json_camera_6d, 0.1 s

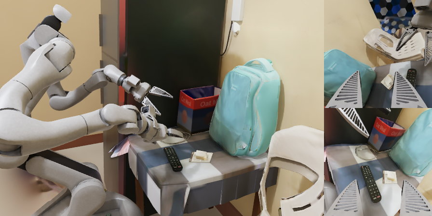R 27 136 1109, 42 30 86, 90 -25 -35, 119. L 14 -13 1217, 83 50 -26, -56 78 -28, 94. Camera 678, 0 -94 -34
{"right": {"position": [0.027, 0.136, 1.109], "rotation": [-0.114, -0.919, 0.377, 0.902, -0.255, -0.348], "gripper": 0.119}, "left": {"position": [0.014, -0.013, 1.217], "rotation": [-0.065, -0.378, -0.924, -0.557, 0.782, -0.280], "gripper": 0.094}}

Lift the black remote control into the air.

{"right": {"position": [0.033, 0.134, 1.108], "rotation": [-0.138, -0.910, 0.390, 0.906, -0.275, -0.323], "gripper": 0.119}, "left": {"position": [0.014, -0.014, 1.217], "rotation": [-0.065, -0.378, -0.923, -0.557, 0.781, -0.281], "gripper": 0.095}}
